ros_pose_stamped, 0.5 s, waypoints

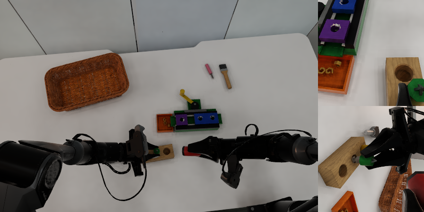R 202 -84 182, 21 87 -45, 17 41 89, 26. L 237 25 70, 1 -81 -58, -100 -3 3, 19. Camera 76 34 846, 38 -6 -92, -14 -99 0
right_pose: {position: {x: 0.2017, y: -0.0838, z: 0.1823}, orientation: {x: 0.132, y: 0.840, z: 0.525, w: 0.045}}
right_gripper: {position: 0.0261}
left_pose: {position: {x: 0.2367, y: 0.0251, z: 0.0698}, orientation: {x: 0.642, y: -0.615, z: 0.321, w: 0.327}}
left_gripper: {position: 0.0193}

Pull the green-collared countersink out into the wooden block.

right_pose: {position: {x: 0.2018, y: -0.0838, z: 0.1822}, orientation: {x: 0.131, y: 0.840, z: 0.525, w: 0.044}}
right_gripper: {position: 0.0000}
left_pose: {position: {x: 0.2397, y: 0.0300, z: 0.0755}, orientation: {x: 0.651, y: -0.623, z: 0.307, w: 0.306}}
left_gripper: {position: 0.0000}
